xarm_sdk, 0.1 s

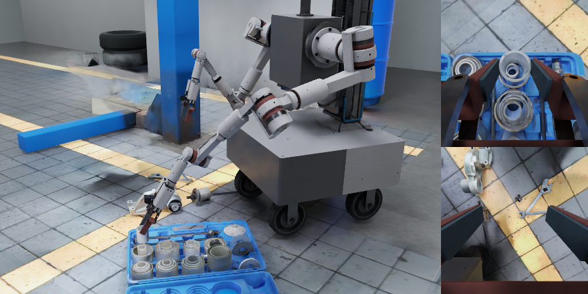R 396 -402 360, 28 1 -96, -1 -100 -1, 78. L 721 206 164, 51 -9 -86, -17 -99 0, 42. Camera 935 1620 980, -32 -88 -34, -94 34 0
right.set_servo_cartesian([395.9, -402.2, 359.6, -179.2, -16.5, -1.0])
right.set_gripper_position(849)
left.set_servo_cartesian([720.8, 205.8, 163.7, 180.0, -31.2, -9.6])
left.set_gripper_position(457)

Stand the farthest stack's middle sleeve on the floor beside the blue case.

right.set_servo_cartesian([395.9, -402.2, 359.6, -179.3, -16.4, -0.9])
left.set_servo_cartesian([710.1, 195.9, 159.1, 180.3, -30.6, -11.8])
left.set_gripper_position(336)
